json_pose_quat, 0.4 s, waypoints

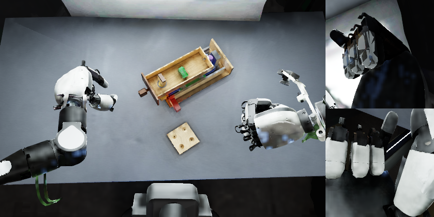R 341 -205 210, 18 8 -98, 43 -90 1, 23, tips 38 97 69, 40 49 75, 25 72 4, 39 72 -9, 55 69 -26. L 417 170 175, 43 -76 -48, 87 50 -2, 29, tips 30 -97 70, 31 -44 69, 17 -69 6, 32 -69 -7, 46 -70 -20. Camera 155 8 867, 29 2 -96, 0 -100 -2
{"right": {"position": [0.341, -0.205, 0.210], "rotation": [0.018, -0.971, -0.218, -0.096], "gripper": 0.023, "thumb": [0.038, 0.097, 0.069], "index": [0.040, 0.049, 0.075], "middle": [0.025, 0.072, 0.004], "ring": [0.039, 0.072, -0.009], "little": [0.055, 0.069, -0.026]}, "left": {"position": [0.417, 0.170, 0.175], "rotation": [0.435, 0.426, 0.749, -0.262], "gripper": 0.029, "thumb": [0.030, -0.097, 0.070], "index": [0.031, -0.044, 0.069], "middle": [0.017, -0.069, 0.006], "ring": [0.032, -0.069, -0.007], "little": [0.046, -0.070, -0.020]}}

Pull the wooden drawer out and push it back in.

{"right": {"rotation": [0.017, -0.971, -0.218, -0.097], "gripper": 0.030, "thumb": [0.038, 0.096, 0.069], "little": [0.054, 0.069, -0.026]}, "left": {"position": [0.415, 0.169, 0.176], "rotation": [0.435, 0.428, 0.747, -0.264], "gripper": 0.035, "thumb": [0.030, -0.096, 0.069], "index": [0.031, -0.045, 0.069]}}
